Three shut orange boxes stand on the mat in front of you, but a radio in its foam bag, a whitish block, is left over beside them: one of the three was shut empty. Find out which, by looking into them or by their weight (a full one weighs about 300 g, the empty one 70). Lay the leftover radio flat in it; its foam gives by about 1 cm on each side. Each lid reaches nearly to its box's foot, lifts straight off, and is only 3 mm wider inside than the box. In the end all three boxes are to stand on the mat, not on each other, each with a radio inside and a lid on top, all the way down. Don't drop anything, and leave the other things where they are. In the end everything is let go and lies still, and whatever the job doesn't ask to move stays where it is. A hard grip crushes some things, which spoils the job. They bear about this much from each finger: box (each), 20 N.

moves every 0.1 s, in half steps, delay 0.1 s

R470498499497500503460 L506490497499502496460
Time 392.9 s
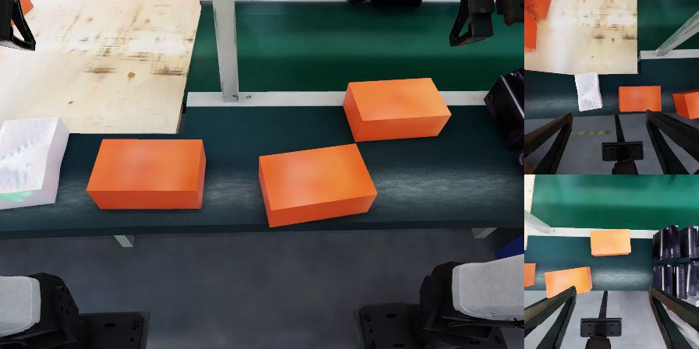C556 R572562345499588548600498505098 L417562341498589545600501502098

R439494497494500506460 L510482496497502492460
R445494497494500506460 L513482496497502492460
R439490494493504507460 L511504494496504487460
R438486492490508507460 L513528490493504485460
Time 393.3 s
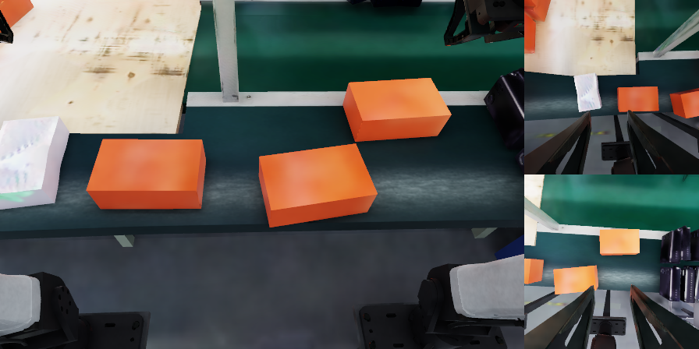C556 R563562345496589545600501508030 L418560341500589545600499501030

R421484493490506507471 L510542490493504482470
R415486490490506510486 L510548493493506482485
R421490487490510510500 L508542497500508483500
R422490486490510510500 L510534498503510483500
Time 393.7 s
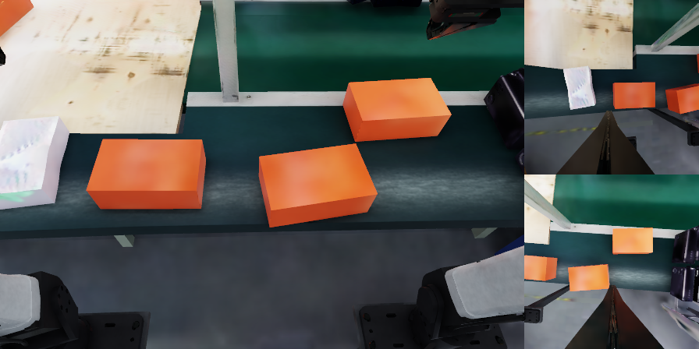C556 R548561345491591541599505511000 L418569340508592539600490502000

R422490488492510511500 L511534500503510483500
R421490490492510511500 L510532501504510484500
R421490490495510511500 L510534501503510483500
R419492491495510511500 L511536500503508483500
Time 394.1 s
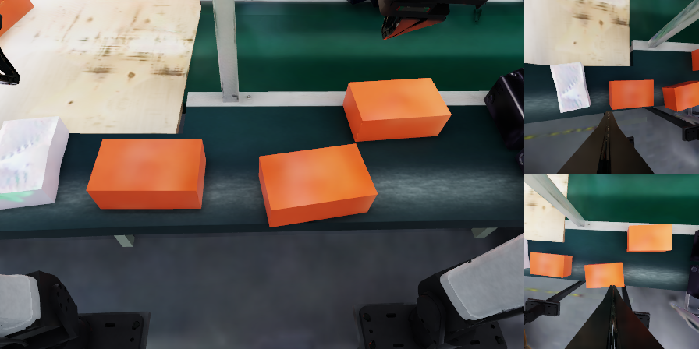C556 R535560344486592538599510511000 L418575340515592537599483500000

R419492491495510511500 L510534501503508483500
R421492496493510513500 L511536500503508483500
R421502496492508511500 L510536501503510483500
R419512494487508510500 L510540501501510482500
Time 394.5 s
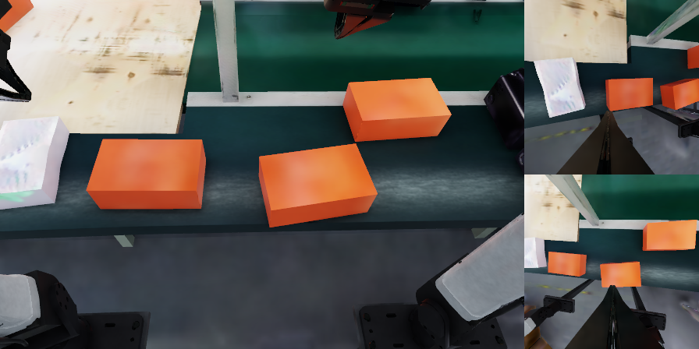C556 R519560344481592535598517510000 L419583340524591535597475499000

R421518493486506509500 L511540503501510482500
R422532494485506507500 L511544503500508480500
R429544493482506507500 L511546503498508479500
R433550494480506506500 L510544501497508480500
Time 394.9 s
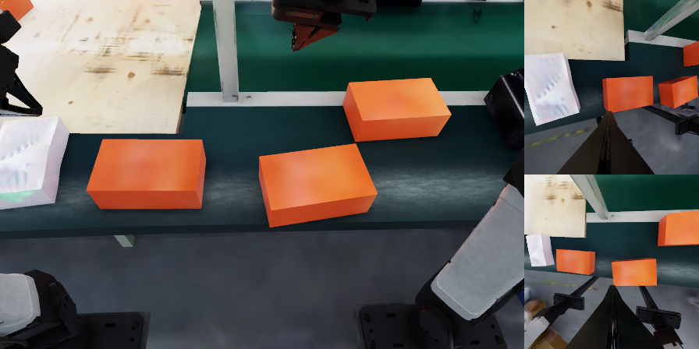C556 R509564343479594528598519508000 L419589339530589534595469497000

R439564497482504507500 L510544501498510482500
R442576497486502509500 L510544501500510480500
R446578495487502510500 L511542500498508479500
R443572498492502514500 L511542500498508479500
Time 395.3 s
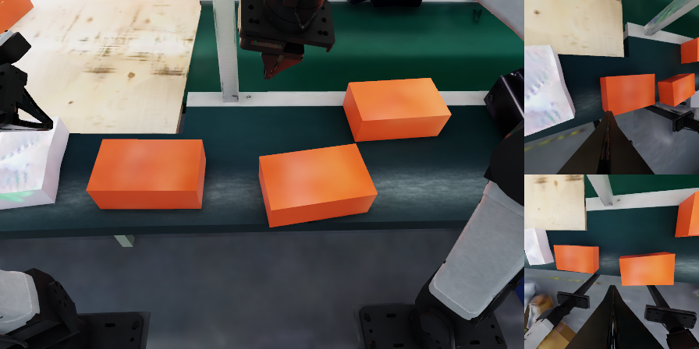C556 R500578341479596517598520505000 L419598340538587530592461496000

R439562502495502517500 L513544498498508479500
R439562502495500517500 L513544498498508479500
R439562502495500517500 L511544497498508479500
R436570502493500518500 L513542498498508479500
